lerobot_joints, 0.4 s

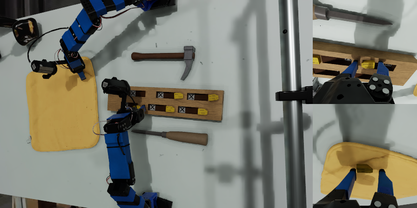R joints 60 61 -49 45 94, 292 -108 36, 44 30 -84, -58 82 -1, 37. L joints -16 45 -48 78 92, 55 14 49, 4 -26 -96, 99 14 0, 41. Camera -273 -21 699, 38 2 -93, -92 -3 -38
{"right_j1.pos": 60.0, "right_j2.pos": 61.3, "right_j3.pos": -49.1, "right_j4.pos": 45.1, "right_j5.pos": 94.2, "right_grip.pos": 32, "left_j1.pos": -16.3, "left_j2.pos": 45.3, "left_j3.pos": -48.4, "left_j4.pos": 77.6, "left_j5.pos": 91.7, "left_grip.pos": 36}

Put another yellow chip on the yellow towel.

{"right_j1.pos": 60.0, "right_j2.pos": 61.3, "right_j3.pos": -49.1, "right_j4.pos": 45.1, "right_j5.pos": 94.2, "right_grip.pos": 33, "left_j1.pos": -18.1, "left_j2.pos": 48.1, "left_j3.pos": -50.3, "left_j4.pos": 77.1, "left_j5.pos": 92.0, "left_grip.pos": 18}
